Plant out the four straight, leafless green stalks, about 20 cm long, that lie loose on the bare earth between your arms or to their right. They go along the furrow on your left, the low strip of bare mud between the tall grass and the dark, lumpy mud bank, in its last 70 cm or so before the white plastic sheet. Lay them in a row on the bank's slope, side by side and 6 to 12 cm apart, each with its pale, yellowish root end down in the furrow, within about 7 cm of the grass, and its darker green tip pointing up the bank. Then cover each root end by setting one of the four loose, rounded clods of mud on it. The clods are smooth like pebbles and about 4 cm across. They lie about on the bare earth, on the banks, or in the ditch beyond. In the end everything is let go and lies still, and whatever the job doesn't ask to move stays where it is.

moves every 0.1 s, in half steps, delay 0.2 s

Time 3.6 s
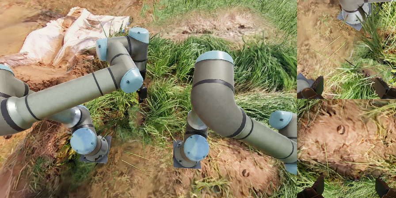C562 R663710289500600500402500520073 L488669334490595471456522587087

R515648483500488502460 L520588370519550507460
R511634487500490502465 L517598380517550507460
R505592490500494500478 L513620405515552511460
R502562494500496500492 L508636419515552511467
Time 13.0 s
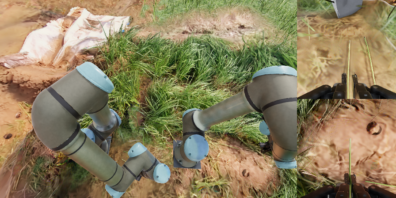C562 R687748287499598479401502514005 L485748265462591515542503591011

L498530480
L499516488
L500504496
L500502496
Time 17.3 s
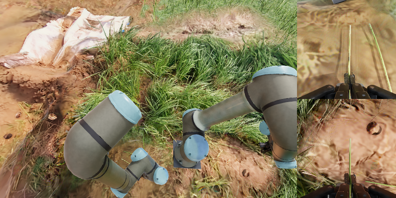C562 R687748287499598479401502514005 L484764267458589517545504589003

L510378521
L508382529
L508408529
L506434524
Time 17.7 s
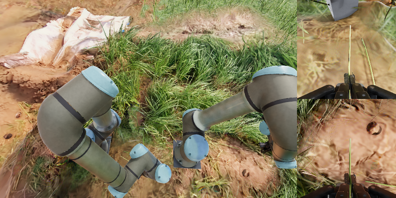C562 R687748287499598479401502514005 L485744270458589517545504589003

L503470512
L502486506
hold
hold
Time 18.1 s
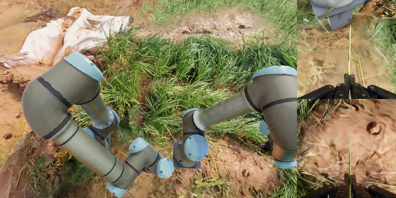C562 R687748287499598479401502514005 L486736273458589517544504589003

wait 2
L500492502
L500484504
L499448518500498500497
L500420528502496500497
L501380542506486496497
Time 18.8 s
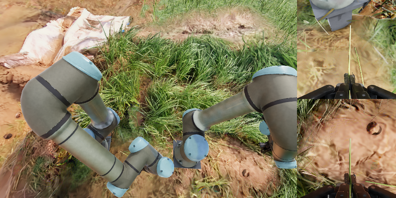C562 R687748287499598479401502514005 L485733274458589517544504590003

L502364548509478491497
L502346556513462487497
L500346556517454485497
L501358568519446483497
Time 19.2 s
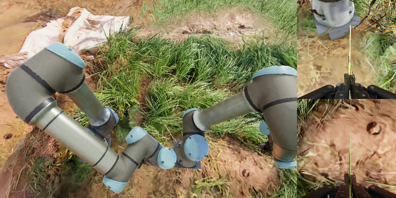C562 R687748287499598479401502514005 L486709283460590517533497594003

L500372578519446483497
L502404608519444483497
L502428626519444484497
L502456650517444485497
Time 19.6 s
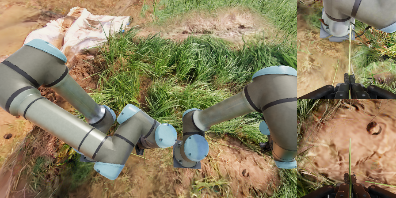C562 R687748287499598479401502514005 L486686296464592514499484599003

L502464658517444485497
L503472664515444483497
L503472664515442483497
L503472662515442485497
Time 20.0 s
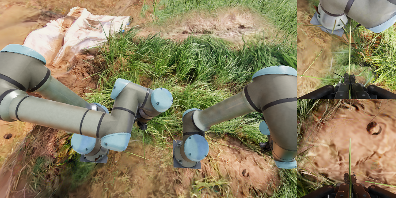C562 R687748287499598479401502514005 L486678324469594513463476590003

L503472664515442487497
L503472664513442487497
L503474664511442485497
L492474655511442485497
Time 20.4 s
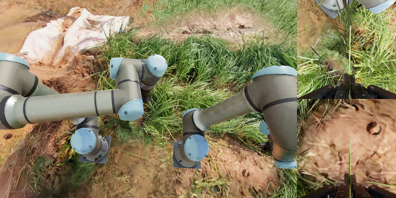C562 R687748287499598479401502514005 L487674350473596511435474572003

L480476650511442487497
L444482629511442487497
L417488615509442487497
L381492593509442487497
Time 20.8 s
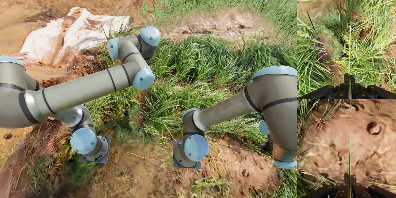C562 R687748287499598479401502514005 L483669381479597508410477537003

L366494585507440487497
L356496577507440487497
L354496578507440487497
L353500576505442490497
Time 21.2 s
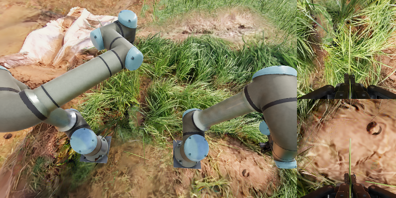C562 R687748287499598479401502514005 L461668397484598507401484501003

L353502574505440490497
L353514568503440490497
L352522564503440488497
L352534558501440490497
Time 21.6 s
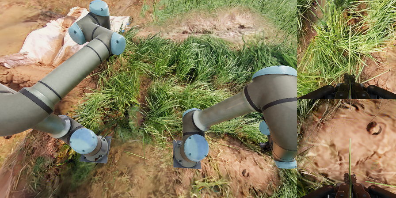C562 R687748287499598479401502514005 L434668411488599505407491464003

L350536554503440490497
L348540552501440490497
L348540552501440490497
L350542552499440490497
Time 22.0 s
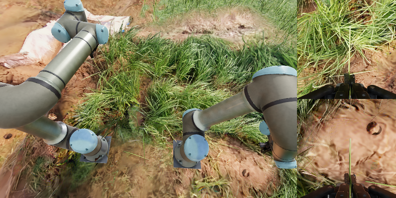C562 R687748287499598479401502514005 L407674421493600503426497433003

L349544550499440492497
L353542549499448492497
L355540549498456494497
L381534541498472496497
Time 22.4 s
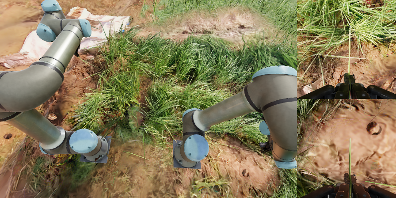C562 R687748287499598479401502514005 L383681429498600501452500412003

L402528534498484498497
L445518518500494498497
L469508512
L494504502
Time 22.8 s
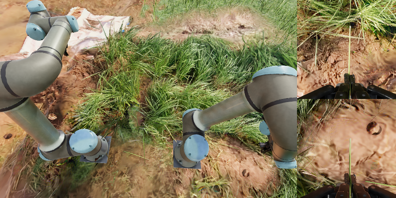C562 R687748287499598479401502514005 L360687436500600500468500405003

hold
hold
hold
hold
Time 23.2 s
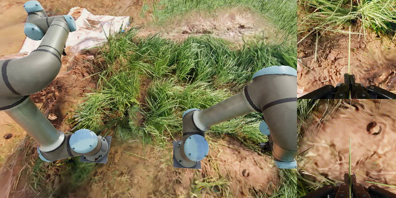C562 R687748287499598479401502514005 L360687437500600500468500405003

L500508496
L499516492498500502497
L494546474494496506497
L491572461491494509497
L485608441487492513497
L485626433485492513497
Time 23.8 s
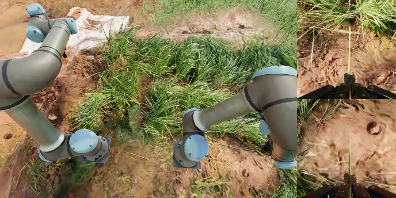C562 R687748287499598479401502514005 L359694433497600497470496405003

L482644423483492517497
L482644423483490517497
L485632431485492515497
L485618439487492513497
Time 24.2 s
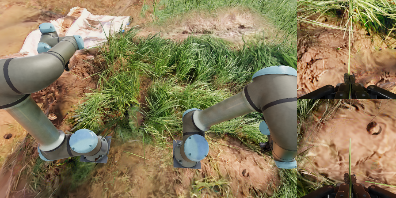C562 R687748287499598479401502514005 L356718420488598487475484404003

L491582457491496509497
L494556470493496509497
L499522488
L500510496
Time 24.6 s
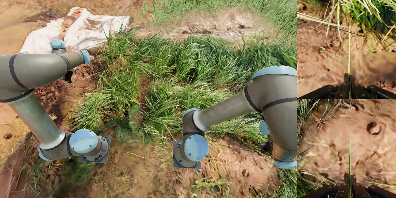C562 R687748287499598479401502514005 L354734411483597480480477405003

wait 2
L500506500
L500512500
L504536500500500498497
L506556498
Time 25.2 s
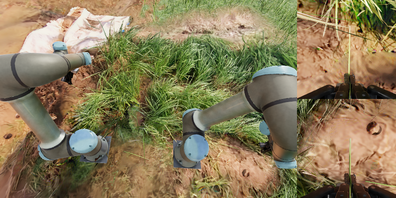C562 R687748287499598479401502514005 L354737410482596479481476405003

L508582497498500496497
L508592495498500496497
L508588497
L506574496500498496497
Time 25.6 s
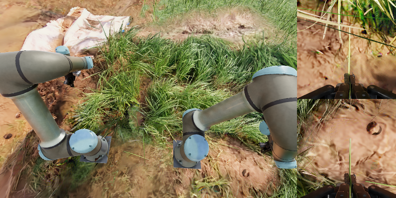C562 R687748287499598479401502514005 L355749410483596479481475405003

L504550498
L502538498
L500524500
L500520500
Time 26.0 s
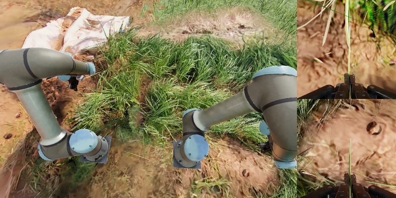C562 R687748287499598479401502514005 L355760410485596478481476405003

L500512500
L500510500
L500508498
L500506500
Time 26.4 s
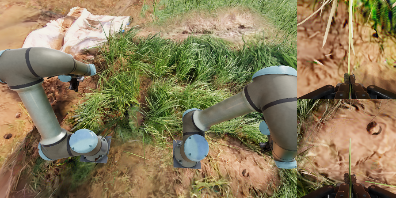C562 R687748287499598479401502514005 L355762410485596478481476405003

L500504498500500500514
L500502500500500500513
L500502500500500500513
hold
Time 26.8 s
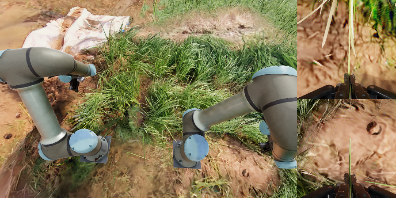C562 R687748287499598479401502514005 L355763410485596478481476405013

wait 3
L500496502
L500494502
L502478506
L503462510
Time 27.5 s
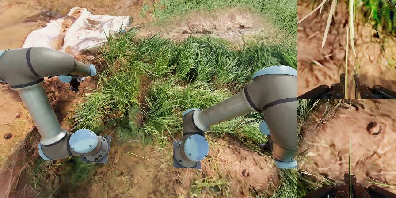C562 R687748287499598479401502514005 L355763410485596478481475405016

L502432522
L498416528
L495396537
L491392537
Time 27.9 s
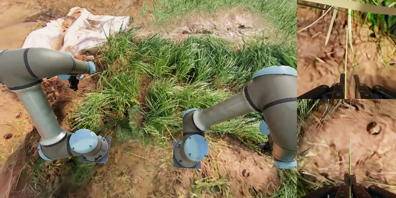C562 R687748287499598479401502514005 L355753412485596478481475405016

L491400533
L490414529
L493444519
L495464512
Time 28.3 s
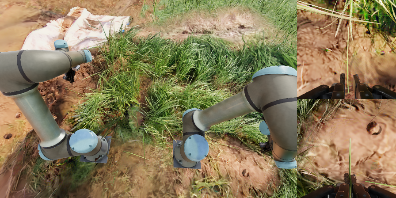C562 R687748287499598479401502514005 L354736418485596478481475405016

L498486504
L498492502
hold
hold
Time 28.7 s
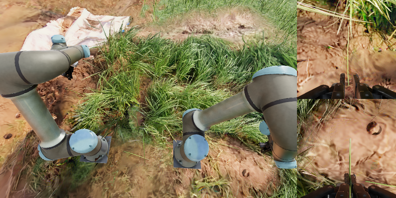C562 R687748287499598479401502514005 L354732420485596478481475405016

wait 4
R496494502 L502496500
R494486504 L506490500
R485450513 L518470499500502498500
R478422522 L528452498498504498500
R463384535502500506495 L540428499495510492500
R453368544503500510495 L548416498493516488500
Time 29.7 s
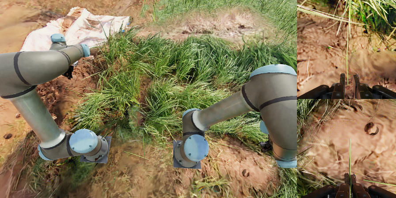C562 R684741289499598479401502514005 L356727419486596478480475405016

R438362559505500514495 L554406498492522481500
R429374568505500514495 L554404498490526477500
R410394581505500518495 L554402498490530475500
R402402588505500518495 L554404498490532475500
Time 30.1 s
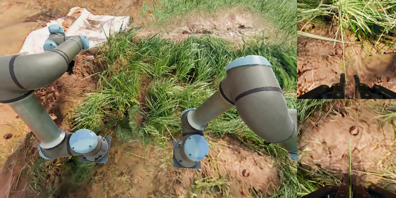C562 R674718299491598481401493514005 L364711419492596475466474410016

R393412593505500518495 L558408498492532475500
R393410595507500517495 L562412499492530473500
R393414595505500518495 L574426498492530473500
R391414595505500518495 L584436497494530472500
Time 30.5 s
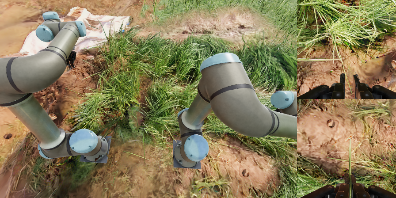C562 R655702315479597485403481514005 L374694419502595470445476420016

R387422593505500518495 L594450499494530472500
R383426593507500517495 L600456500496530470500
R377438592507500517495 L604462502496528470500
R371444590505502518495 L606466500498528470500
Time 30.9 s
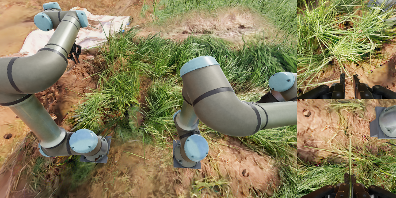C562 R635687332468594488406469513005 L390684418513593465428484432016

R366452589505502518495 L606464502498528470500
R364454589505500518495 L606464500498530470500
R364456587507500517495 L604462502500528470500
R362456587507500517495 L606464500500528470500
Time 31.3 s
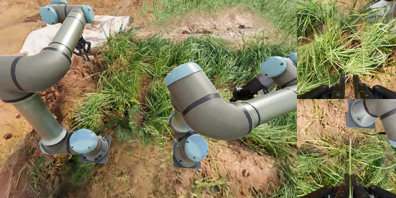C562 R611678348457590492410458512005 L409677418523589461415498447016

R364456587507502517495 L606464500500526468500
R362456587505500518495 L606464500502528468500
R358464577505500518495 L606468494502526468500
R353470568505500518495 L606472490504526470500
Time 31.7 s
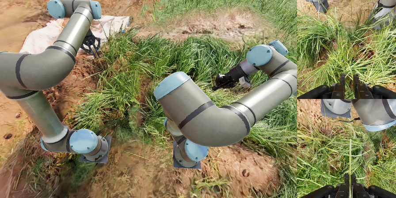C562 R589672361449586495414449511005 L425671418532584457409513460016

R345484550507500517495 L605480480504526468507
R340490538507500517495 L604484474506526467507
R336498529507500517495 L604488464506524467507
R336500527506500520495 L605488462506522467500
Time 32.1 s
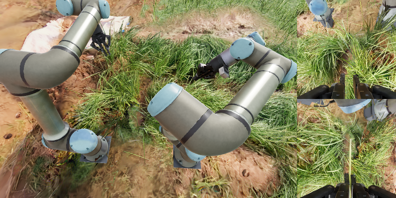C562 R559667374438579499422439508005 L446666415542577452409535478023

R333502525506500520495 L605490462505522465500
R333502525505502518495 L605488462507522465500
R333500525507502517495 L605490462507522467500
R335500525507502517495 L603490460508520469500
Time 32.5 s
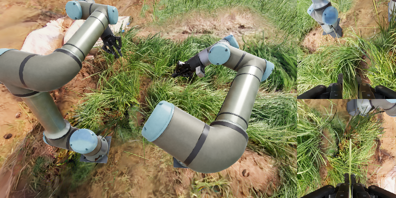C562 R529667379429571502429429506005 L465664409550570449416554492023

R345500522505500514495 L597492462506516473500
R355502521503500510495 L590492465506512479500
R395502514 L566494475503506488500
R425502510 L547496482502504494500
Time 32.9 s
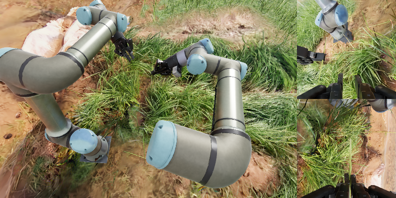C562 R501667383424564505436424504005 L482662402556563446426568503023

R466500505 L521498492
R484502501 L512500495
hold
hold
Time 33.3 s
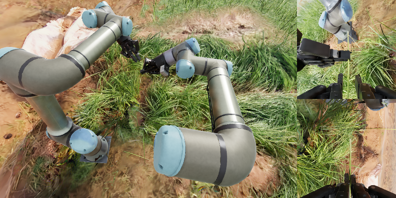C562 R492667384423564505437423504005 L488661400557562446428570505023

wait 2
L504504496
L504506496
L513516487
L521524480
L528532472
L528532474
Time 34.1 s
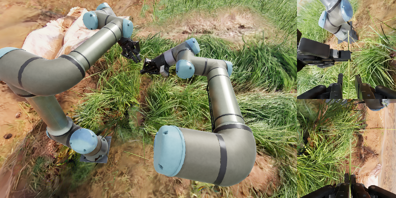C562 R492667384423563505437423504005 L490664398557562446428570505023

L521524480
L513514487
L506504494
L502502498
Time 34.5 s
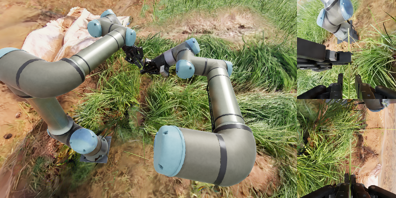C562 R492667384423563505437423504005 L494668395557562446428570505023

L500500500498500500476
L500502500498500500476
L500502500498500500478
L500502502500500500492
